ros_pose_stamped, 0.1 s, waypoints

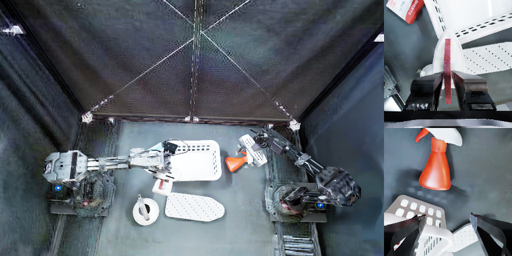R 163 -242 145, -18 30 -94, -86 -51 0, 62. L 42 117 219, -1 0 -100, -27 -96 0, 9. Camera -222 23 1245, 44 -2 -90, 3 -100 3
right_pose: {position: {x: 0.1630, y: -0.2415, z: 0.1448}, orientation: {x: -0.856, y: 0.486, z: 0.152, w: 0.087}}
right_gripper: {position: 0.0620}
left_pose: {position: {x: 0.0418, y: 0.1166, z: 0.2192}, orientation: {x: -0.991, y: 0.135, z: 0.003, w: 0.002}}
left_gripper: {position: 0.0092}

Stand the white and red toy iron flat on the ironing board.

right_pose: {position: {x: 0.1623, y: -0.2420, z: 0.1452}, orientation: {x: -0.856, y: 0.487, z: 0.155, w: 0.081}}
left_pose: {position: {x: 0.0035, y: 0.0623, z: 0.1922}, orientation: {x: -0.919, y: 0.394, z: 0.003, w: 0.005}}
left_gripper: {position: 0.0000}
